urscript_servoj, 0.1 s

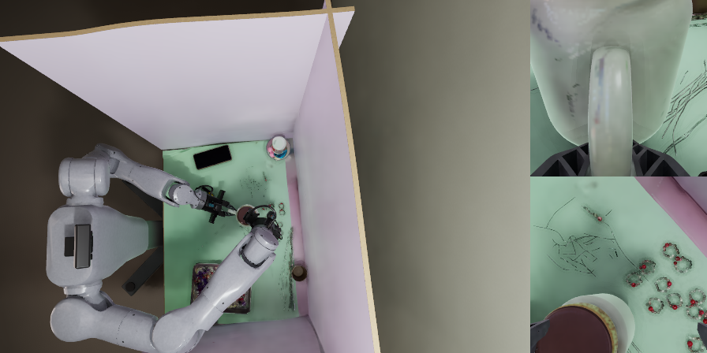R joints 10 -76 -22 -62 97 59 22, 519 48 241, 6 35 -93, 79 -58 -17, 82. L joints 110 -68 -68 -113 -15 28 7, 396 77 59, 79 -31 -53, -36 -93 0, 13. Camera 536 47 1418, 0 13 -99, 100 -5 -1
servoj([0.1766, -1.3332, -0.3848, -1.0817, 1.6936, 1.0349, 0.3833]) # right
rq_move(2) # right
servoj([1.9113, -1.1914, -1.1845, -1.9700, -0.2654, 0.4946, 0.1231]) # left
rq_move(215) # left

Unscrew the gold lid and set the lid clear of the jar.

servoj([0.3791, -1.5179, -0.7150, -1.0797, 1.8476, 1.0370, 0.4672]) # right
servoj([1.9439, -1.1084, -1.1493, -2.0121, -0.2510, 0.4572, 0.0388]) # left
rq_move(255) # left
